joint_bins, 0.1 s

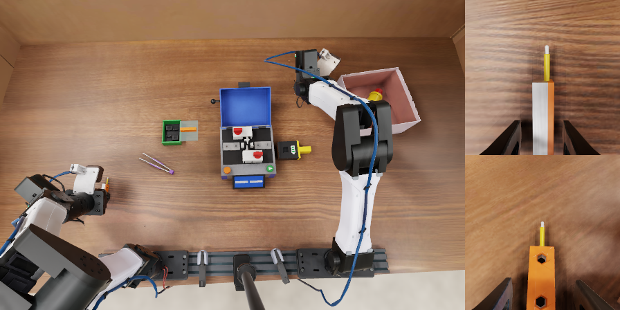R joints 7 140 98 -11 36 35, 578 -277 15, 55 -52 -65, -67 -75 3, 45. L joints 51 85 35 -28 16 54, 188 412 16, 33 -3 -94, -6 -100 1, 30. Camera 63 31 787, 31 -1 -95, -1 -100 0

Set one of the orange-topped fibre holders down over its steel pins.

128 128 128 128 128 128 118 128 128 128 128 128 128 82
